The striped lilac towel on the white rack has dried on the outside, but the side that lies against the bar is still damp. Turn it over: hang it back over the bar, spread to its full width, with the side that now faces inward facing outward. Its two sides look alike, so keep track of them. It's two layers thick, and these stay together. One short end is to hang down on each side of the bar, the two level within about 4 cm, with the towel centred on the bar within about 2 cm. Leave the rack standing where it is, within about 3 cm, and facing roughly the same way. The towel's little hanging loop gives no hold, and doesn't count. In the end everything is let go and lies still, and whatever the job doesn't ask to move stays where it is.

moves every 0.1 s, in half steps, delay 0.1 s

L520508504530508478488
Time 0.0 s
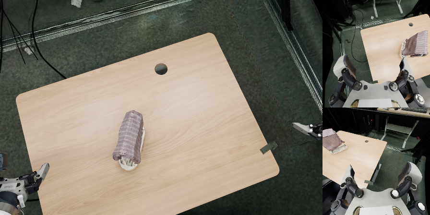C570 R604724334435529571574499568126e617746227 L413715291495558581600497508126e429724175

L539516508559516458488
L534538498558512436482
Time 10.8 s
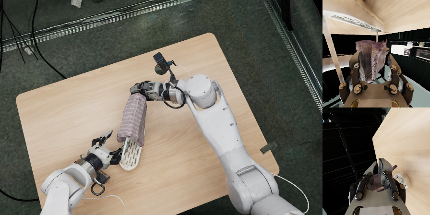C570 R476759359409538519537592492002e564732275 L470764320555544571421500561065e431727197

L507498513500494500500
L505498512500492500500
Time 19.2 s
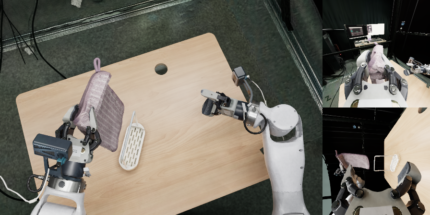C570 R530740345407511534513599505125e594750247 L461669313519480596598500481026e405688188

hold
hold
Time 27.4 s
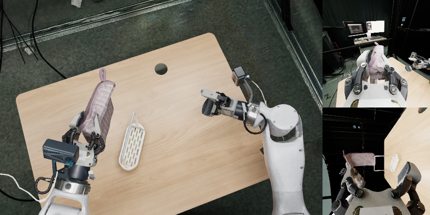C570 R530740345407511534513599505125e594750247 L462686314520482596598501480025e407693187

L527612496494500500490
L547594492495500503490
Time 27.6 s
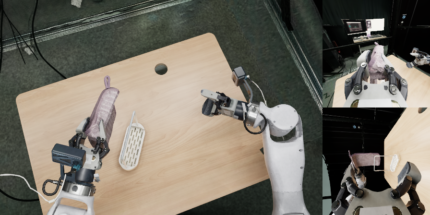C570 R530740345407511534513599505125e594750247 L464697314520483597598502480025e408698188

L561578488498500506490e528560511
L579556483501502515490e529554515
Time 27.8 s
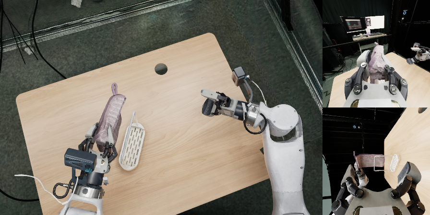C570 R530740345407511534513599505125e594750247 L470704312520483596598505480025e411703189

L581544482503500524490
L584534480509502538490
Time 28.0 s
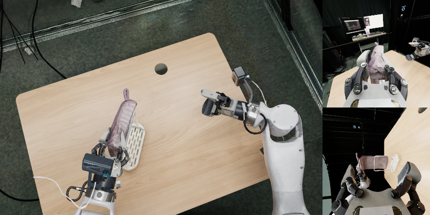C570 R530740345407511534513599505125e594750247 L477709311521484597597515482025e413707191

L584532480512502550490
L577542482512502561490
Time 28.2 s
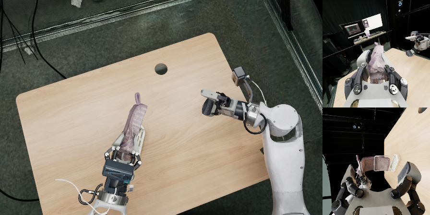C570 R530740345407511534513599505125e594750247 L485712309524484596592534483025e414708195

L572548485512502567490
L561560488513500571490
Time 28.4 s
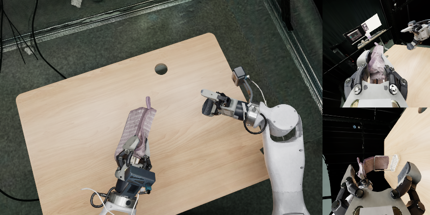C570 R530740345407511534513599505125e594750247 L493716307528485595581557485025e415709199

L554564488513502571490e516518524
L545576489513502573490e519522514
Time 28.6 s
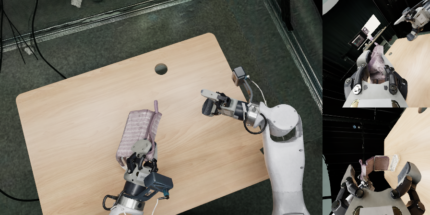C570 R530740345407511534513599505125e594750247 L499722306532488594562578489025e416710202

L532578491513500571490
L521584494511500571490
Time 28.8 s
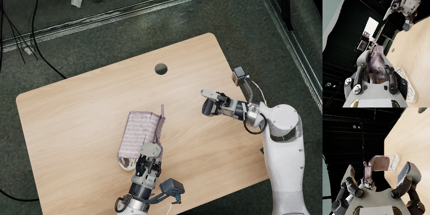C570 R530740345407511534513599505125e594750247 L502730305535492593539592494025e417712203

L511582497512500569490
L497578501512500561490
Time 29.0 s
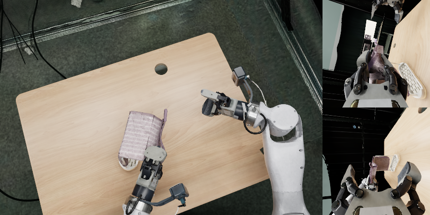C570 R530740345407511534513599505125e594750247 L503738305536496593514599499025e418712205

L491574501512500556490
L482564503508500549490
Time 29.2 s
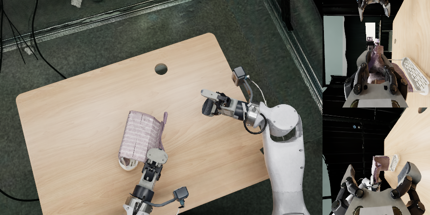C570 R530740345407511534513599505125e594750247 L502745306536499593493600504025e419713206

L480556504506500540490
L475544505507500532490
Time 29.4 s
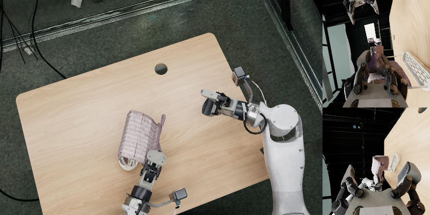C570 R530740345407511534513599505125e594750247 L500751306536502593478597506025e419713207

L475540505504500527490
L475528505504500520490
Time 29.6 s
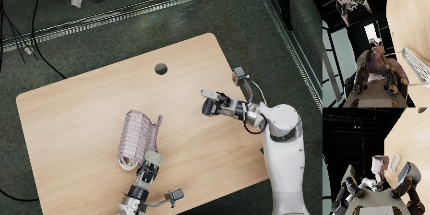C570 R530740345407511534513599505125e594750247 L497754306536504593469595508025e419712207

L475522505504500514490
L485514501500500506490
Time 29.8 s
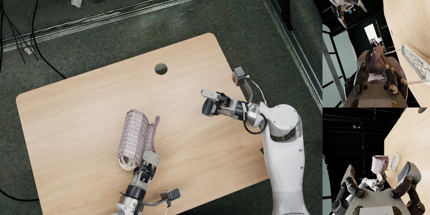C570 R530740345407511534513599505125e594750247 L495756307536504593464593510025e419712208

L494508500
L501502498
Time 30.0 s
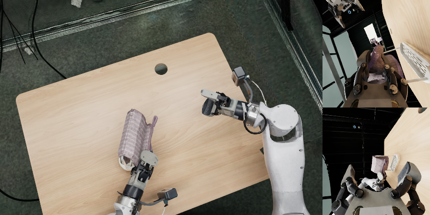C570 R530740345407511534513599505125e594750247 L494757307536505593464593509025e419712207

hold
hold
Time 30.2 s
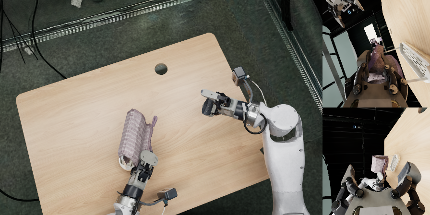C570 R530740345407511534513599505125e594750247 L494757307536505593464593509025e419712207

hold
hold
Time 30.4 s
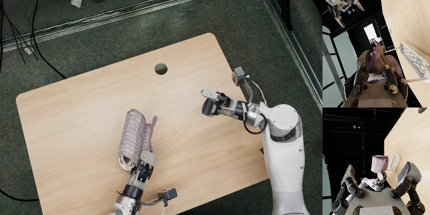C570 R530740345407511534513599505125e594750247 L494757307536505593464593509025e419712207

hold
hold
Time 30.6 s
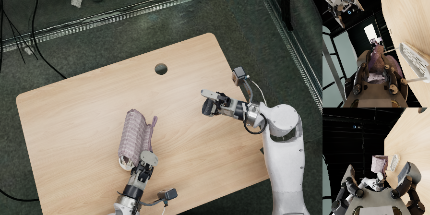C570 R530740345407511534513599505125e594750247 L494757307536505593464593509025e419712207

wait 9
L502500501500500500514
L502502501500500500506
L509504499501500498527
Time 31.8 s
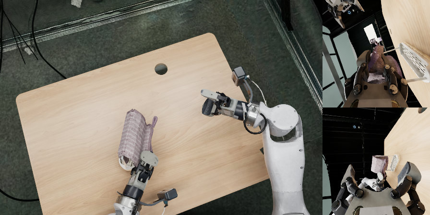C570 R530740345407511534513599505125e594750247 L494757307536505593464593509032e419712208

L514506496499500496521
L524510491499500491519
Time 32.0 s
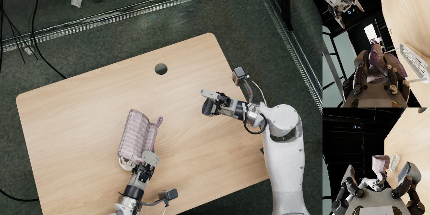C570 R530740345407511534513599505125e594750247 L495758307536505593464593509044e419712208

L531512489497500489507
L541514482495506484506
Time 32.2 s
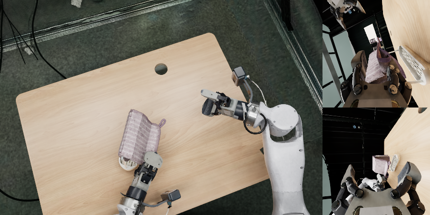C570 R530740345407511534513599505125e594750247 L499759306536504593469595508057e421714208

L546514475494508479500e512512508
L541508463491514476500
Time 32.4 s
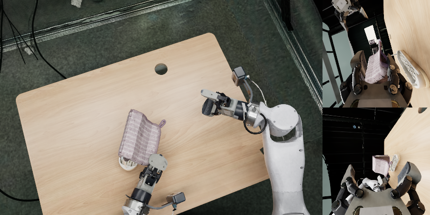C570 R530740345407511534513599505125e594750247 L503760303539503592476597507059e422715208

L538500453491520476500
L521484446491524476500
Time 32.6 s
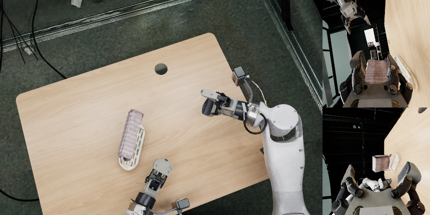C570 R530740345407511534513599505125e594750247 L506760300544503590483598505060e421715208

L512476441491526476500
L503482465496514486500
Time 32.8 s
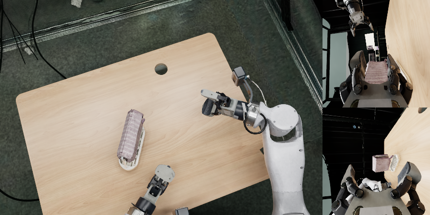C570 R530740345407511534513599505125e594750247 L509757292555501584495600502060e419713206

L499494491
hold
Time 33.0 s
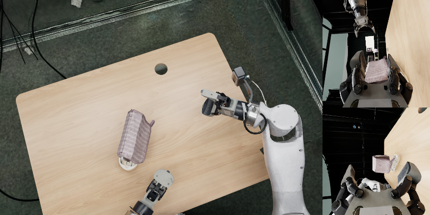C570 R530740345407511534513599505125e594750247 L509757291556500583497600502060e418711205

hold
hold
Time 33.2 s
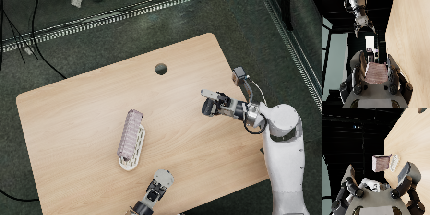C570 R530740345407511534513599505125e594750247 L509757291556500583497600502060e418711205

hold
hold
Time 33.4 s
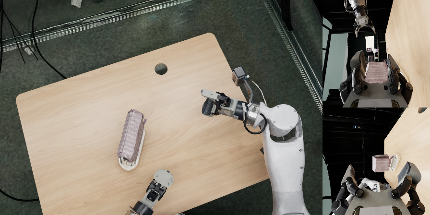C570 R530740345407511534513599505125e594750247 L509757291556500583497600502060e418711205

hold
hold
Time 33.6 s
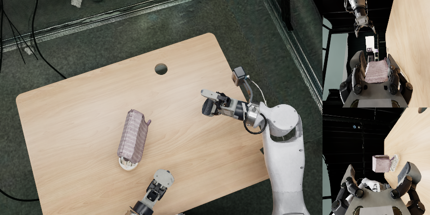C570 R530740345407511534513599505125e594750247 L509757291556500583497600502060e418711205

hold
hold
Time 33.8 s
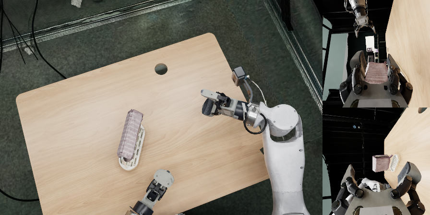C570 R530740345407511534513599505125e594750247 L509757291556500583497600502060e418711205

hold
hold
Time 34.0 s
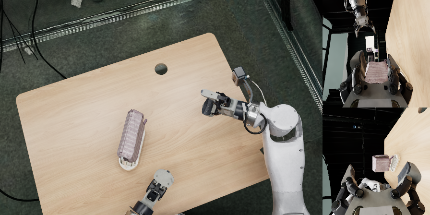C570 R530740345407511534513599505125e594750247 L509757291556500583497600502060e418711205

hold
hold
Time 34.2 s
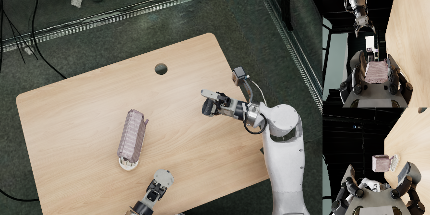C570 R530740345407511534513599505125e594750247 L509757291556500583497600502060e418711205

hold
hold
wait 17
done
